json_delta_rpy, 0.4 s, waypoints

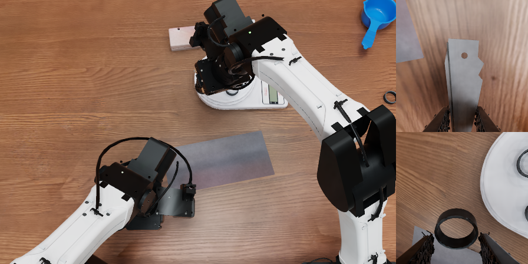R 401 32 121, 10 39 -91, 39 -86 -33, 30. L 151 152 50, 1 -6 -100, -100 2 -1, 17. Camera 21 46 901, 33 1 -94, -2 -100 -1

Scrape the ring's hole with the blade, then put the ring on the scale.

{"right": {"position": {"x": 50.4, "y": -7.3, "z": -32.7}, "rotation": {"roll": -17.7, "pitch": -8.1, "yaw": 7.7}, "grip": 0.00}, "left": {"position": {"x": -9.0, "y": 12.8, "z": -33.6}, "rotation": {"roll": 3.7, "pitch": 0.8, "yaw": 1.2}, "grip": 0.00}}
